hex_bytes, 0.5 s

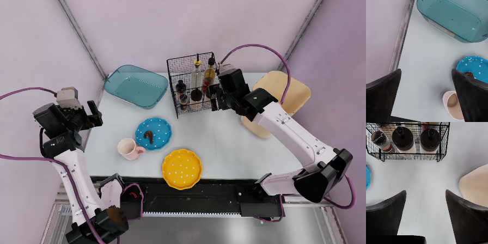R 142 585 451, -13 64 76, 98 -6 21, 67. L -396 576 383, -13 43 89, 99 0 14, 85. Camera 849, -2 86 51, 100 3 0

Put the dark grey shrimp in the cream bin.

72854A8F894D8296F2357800800800800800800000
